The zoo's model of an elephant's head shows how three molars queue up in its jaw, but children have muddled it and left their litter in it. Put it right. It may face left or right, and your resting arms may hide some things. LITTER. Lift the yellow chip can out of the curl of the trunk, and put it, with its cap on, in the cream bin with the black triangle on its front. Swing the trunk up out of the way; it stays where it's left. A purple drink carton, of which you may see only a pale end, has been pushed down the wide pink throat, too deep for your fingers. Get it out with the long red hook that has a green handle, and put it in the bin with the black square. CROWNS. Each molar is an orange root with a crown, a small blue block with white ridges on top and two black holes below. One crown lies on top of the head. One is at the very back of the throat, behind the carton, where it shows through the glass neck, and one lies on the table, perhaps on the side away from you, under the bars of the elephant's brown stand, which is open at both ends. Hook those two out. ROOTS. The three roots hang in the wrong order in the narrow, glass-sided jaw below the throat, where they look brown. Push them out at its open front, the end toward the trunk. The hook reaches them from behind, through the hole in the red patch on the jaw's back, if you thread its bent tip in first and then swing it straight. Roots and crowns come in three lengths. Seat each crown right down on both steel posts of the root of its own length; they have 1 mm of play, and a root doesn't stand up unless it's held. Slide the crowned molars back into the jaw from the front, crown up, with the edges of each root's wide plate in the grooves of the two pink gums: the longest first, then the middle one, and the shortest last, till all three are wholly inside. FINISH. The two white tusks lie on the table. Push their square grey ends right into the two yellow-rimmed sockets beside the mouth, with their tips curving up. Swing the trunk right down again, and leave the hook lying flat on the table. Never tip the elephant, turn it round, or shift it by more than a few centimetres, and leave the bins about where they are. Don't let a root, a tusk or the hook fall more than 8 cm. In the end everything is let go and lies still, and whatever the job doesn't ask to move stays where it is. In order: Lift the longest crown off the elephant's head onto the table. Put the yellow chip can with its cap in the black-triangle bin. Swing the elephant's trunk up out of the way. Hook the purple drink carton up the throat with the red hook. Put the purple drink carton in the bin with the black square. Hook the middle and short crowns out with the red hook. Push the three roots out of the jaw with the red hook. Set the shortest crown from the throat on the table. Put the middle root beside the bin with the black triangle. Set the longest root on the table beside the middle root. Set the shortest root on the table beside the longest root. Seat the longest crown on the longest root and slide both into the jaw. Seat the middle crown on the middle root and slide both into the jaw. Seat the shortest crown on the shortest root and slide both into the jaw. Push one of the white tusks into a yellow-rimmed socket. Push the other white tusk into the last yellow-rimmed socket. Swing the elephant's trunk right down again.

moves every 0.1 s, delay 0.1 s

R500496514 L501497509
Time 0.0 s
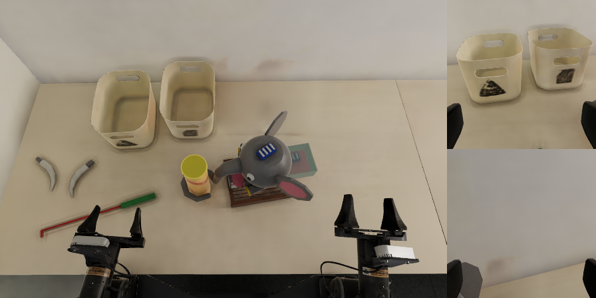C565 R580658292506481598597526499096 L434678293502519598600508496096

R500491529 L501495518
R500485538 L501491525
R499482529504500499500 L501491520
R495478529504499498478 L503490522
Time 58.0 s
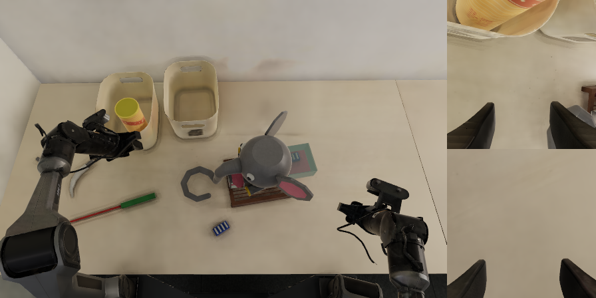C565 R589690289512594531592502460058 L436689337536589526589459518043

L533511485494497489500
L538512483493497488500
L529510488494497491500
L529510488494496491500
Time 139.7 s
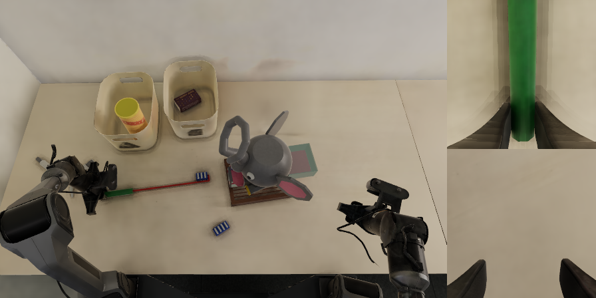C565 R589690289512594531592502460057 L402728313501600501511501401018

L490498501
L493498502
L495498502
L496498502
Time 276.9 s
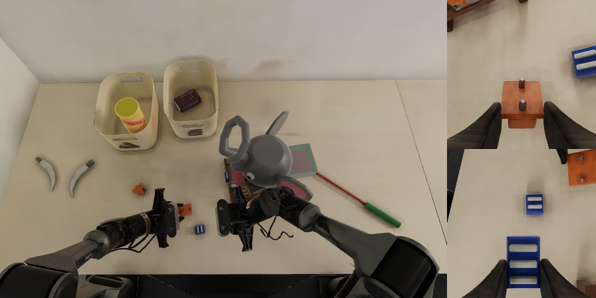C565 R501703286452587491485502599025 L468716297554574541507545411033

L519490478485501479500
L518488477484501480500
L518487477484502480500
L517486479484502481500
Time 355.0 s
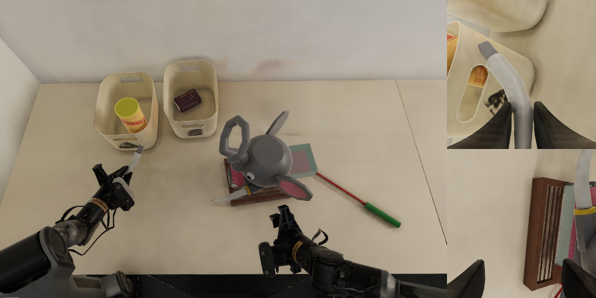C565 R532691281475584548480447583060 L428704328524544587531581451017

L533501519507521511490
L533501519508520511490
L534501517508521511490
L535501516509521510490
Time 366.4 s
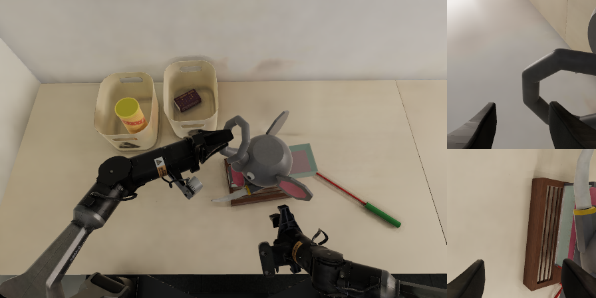C565 R532691281474584548480447583060 L503637318589511544479596520041

L506505505
L504506504
L503506504
L502507504
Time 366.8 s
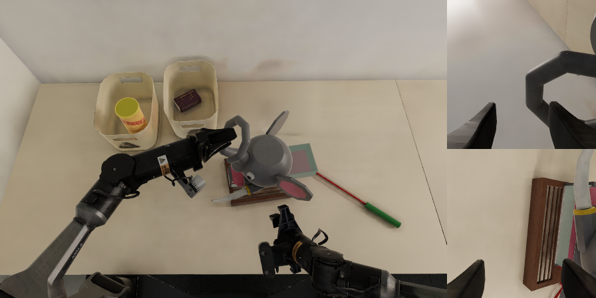C565 R532691281474584548480447583060 L504637319590511543479596519041

L502506504
L502507504
L501505503
L501503502
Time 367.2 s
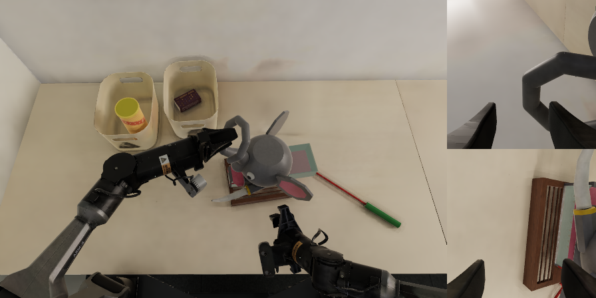C565 R532691281474584548480447583060 L505638319590512543478596518041

hold
hold
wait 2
L507502503500502500500
L514504506500503500500
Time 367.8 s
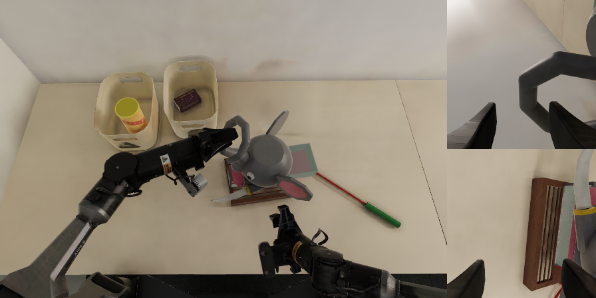C565 R532691281474584548480447583060 L505639320589513543478596518041

L512504505
L512503505500502500500
L512501506500502500500
L512501506500503499500
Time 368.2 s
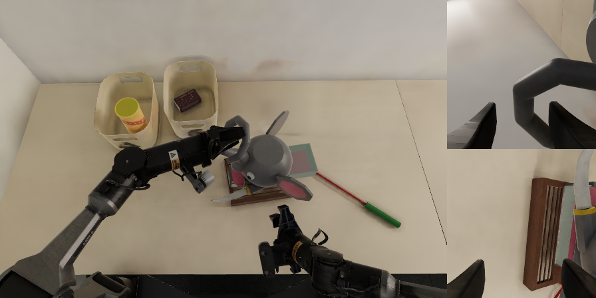C565 R532691281474584548480447583060 L510641322591514540477596518041

L508501504
L507501503
L507500502500501500500
L508499502500502500500
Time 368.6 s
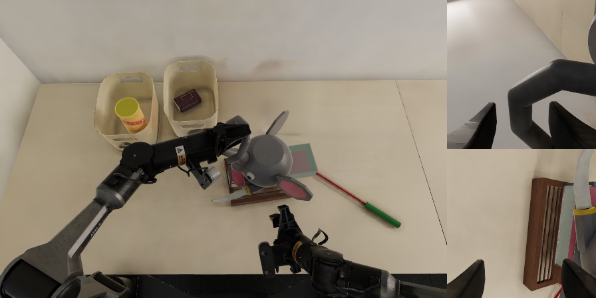C565 R532691281474584548480447583060 L512642323591515538477596518041

L507500503
L507502503
L506502502500501500500
L503500501
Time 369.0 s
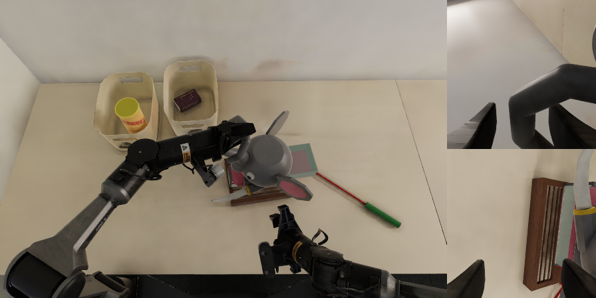C565 R532691281474584548480447583060 L515642324592515537477596518041

L501499501
hold
hold
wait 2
L500499500500500499472
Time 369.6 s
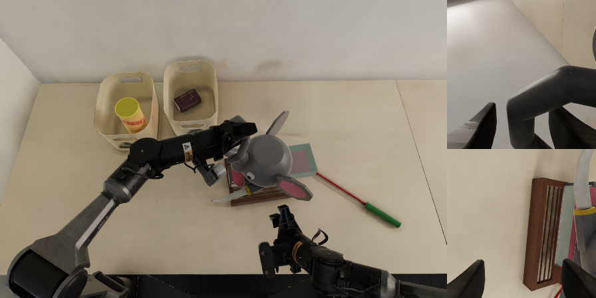C565 R532691281474584548480447583060 L516643325592515536477596518041

L500499500500500499472
L500500500500500500485
L500500500500500500495
L500500500500500500495
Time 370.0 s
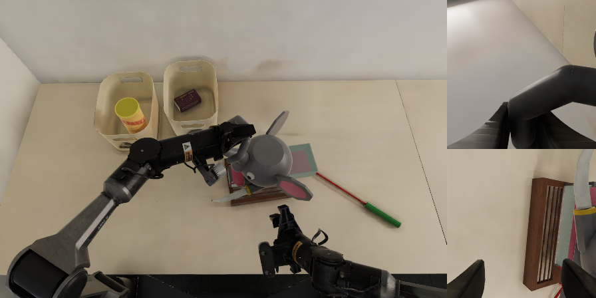C565 R532691281474584548480447583060 L516642325592514536478596518019

L500500500500500500495
L488501498501498501505
L476503497502495501500
L467505495503493502500
L462506494504492503500
L458510493505491505500
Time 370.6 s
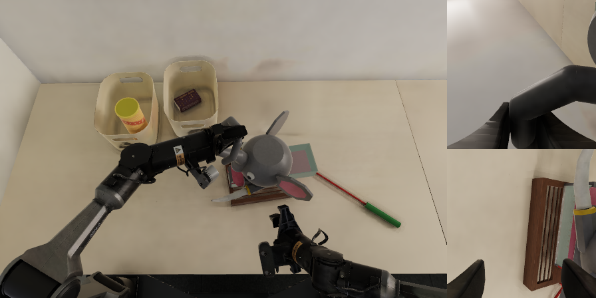C565 R532691281474584548480447583060 L510643324590514541478596517019

L456513493505490506500
L465512494505492505500
L465516494504491506500
L463520494504490507500
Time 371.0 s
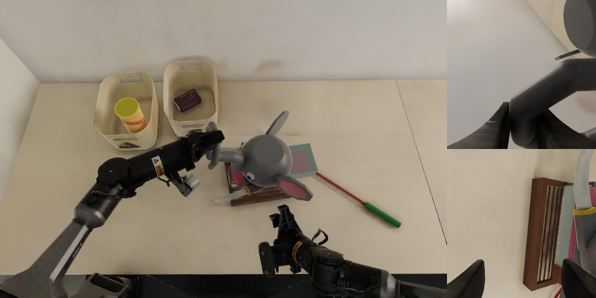C565 R532691281474584548480447583060 L497645323585515550473595518018

L464520494504491507500
L465525493503491508500
L464529494502490508500
L466529495502491508500
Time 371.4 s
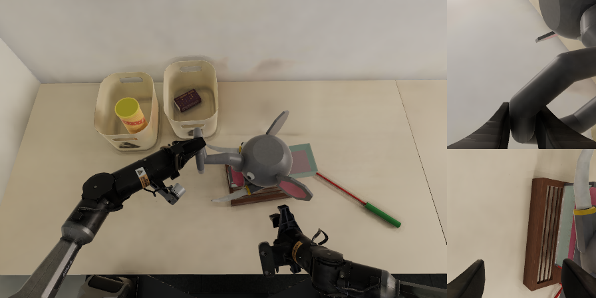C565 R532691281474584548480447583060 L486650321579517559467593517018

L469534494501492510500
L470538494499493511500
L472538495499493510500
L475542495497495511500
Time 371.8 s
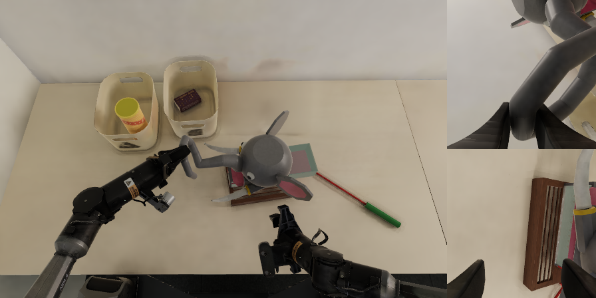C565 R532691281474584548480447583060 L477658320572521566461591514018

L476547495496495512500
L479547495495496511500
L481552495493497512500
L483556495492498512500
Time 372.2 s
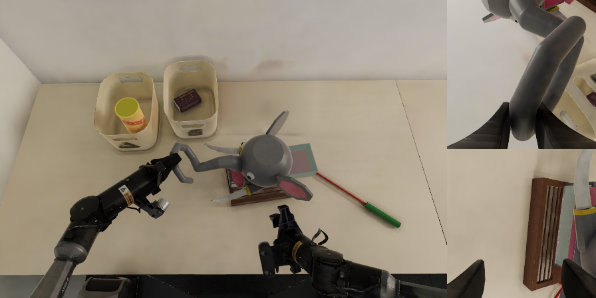C565 R532691281474584548480447583060 L470667319567527570454588510018

L485553495492499512500
L489557496489501511500
L493558496487503511500
L495554495487504509500
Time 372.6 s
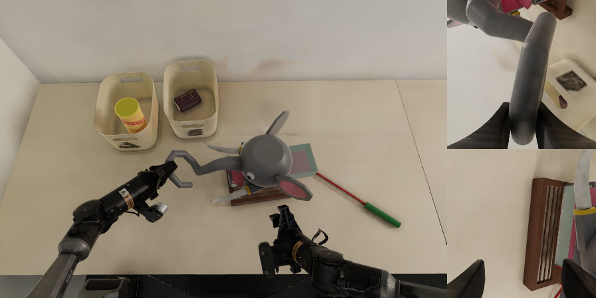C565 R532691281474584548480447583060 L465681319562538569446584503019

L500553494487505508500
L504553494486506506500
L506548494487506505500
L510546495487506503500
